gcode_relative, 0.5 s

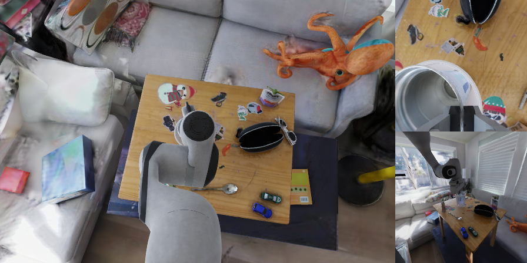R 588 46 163, 16 4 -99, -92 -36 -17, 3. Camera 341 21 1028, 30 2 -95, 8 -100 0

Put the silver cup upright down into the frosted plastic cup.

G91 G1 X-0.1 Y-0.3 Z-2.4 A-0.4 B0.0 C0.2 S1.0
